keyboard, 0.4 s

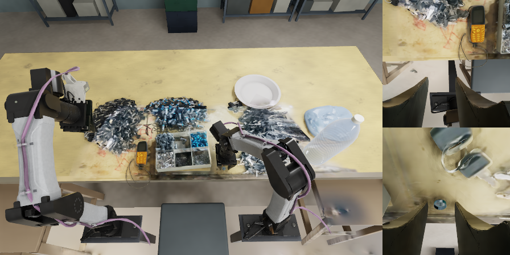R 135 881 334, 0 100 8, 100 0 1, 34. L -369 578 361, 1 89 46, 100 0 -2, 35. Camera 895, -2 85 53, 100 2 0

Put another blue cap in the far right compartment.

R> a1 r9 i2 j1 x24
